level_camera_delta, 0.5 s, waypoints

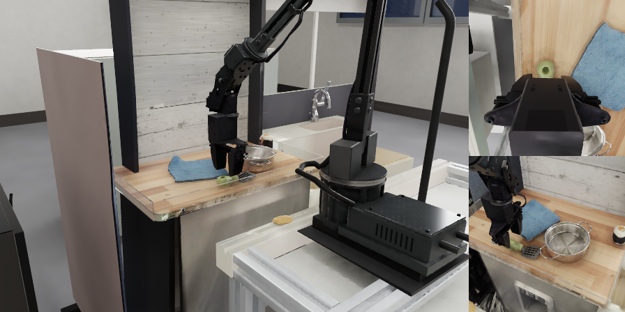R -11 251 698, -1 100 0, -65 -1 76, 39. Camera 290, 0 32 95, 100 0 0

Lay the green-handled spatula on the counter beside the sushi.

R498514496500501500501
